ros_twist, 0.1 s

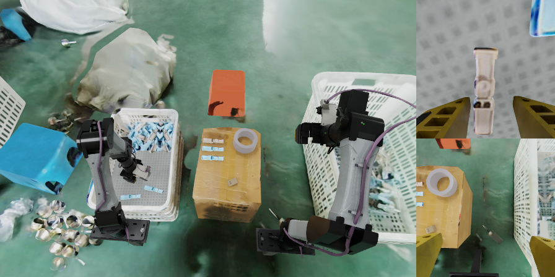R 275 -354 610, 46 0 -89, 0 -100 -1, 94. L 291 361 131, -5 -8 -100, -97 24 3, 45. Camera -152 -22 1252, 52 2 -85, 7 -100 1

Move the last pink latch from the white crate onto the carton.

right_twist: {linear: {x: 0.000, y: 0.000, z: 0.000}, angular: {x: 0.00, y: 0.00, z: 0.00}}
right_gripper: {position: 0.094}
left_twist: {linear: {x: 0.000, y: -0.002, z: 0.004}, angular: {x: 0.00, y: 0.00, z: 0.00}}
left_gripper: {position: 0.046}
